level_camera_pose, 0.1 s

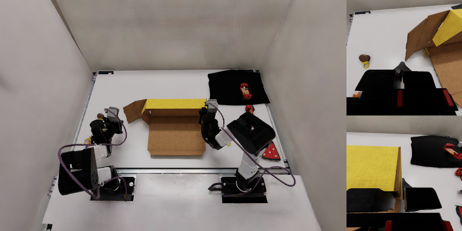R 157 868 584, 1 21 98, 100 0 -1, 8. L -301 861 527, 20 30 93, 98 -1 -21, 0. Camera 946, -2 84 54, 100 2 0
R539717396501521598600500499008 L425715382520530593598499479000

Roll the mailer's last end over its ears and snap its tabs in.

R539717396501521598600500499000 L425715384521530593598500478000
